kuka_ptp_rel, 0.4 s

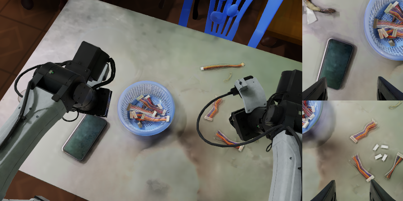R joints -17 71 69 -69 -18 -39, 263 -256 212, 39 21 -89, 43 -90 -2, 38. L joints -23 86 81 -70 -5 -15, 291 120 199, 27 -2 -96, -14 -99 -2, 55. Camera 0 -42 872, 42 2 -91, 4 -100 0

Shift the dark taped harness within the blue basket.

R: GRIP(38.0)
L: PTP_REL {A1 -6.89, A2 9.03, A3 2.61, A4 3.11, A5 -0.84, A6 -5.11}
L: GRIP(40.5)
